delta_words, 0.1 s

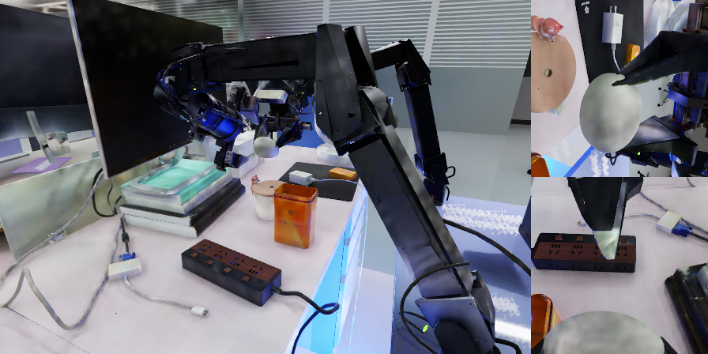R 3 177 702, -45 49 -75, -86 0 51, 57. L -32 154 641, 43 50 75, 25 -86 44, 75. Camera 377, 0 35 94, 100 0 0

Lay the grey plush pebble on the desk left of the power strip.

R right 1 down 2 near 2 ccw 1 tipright 1 close 36 L right 2 up 7 away 2 tipaway 2 tipright 1 close 1
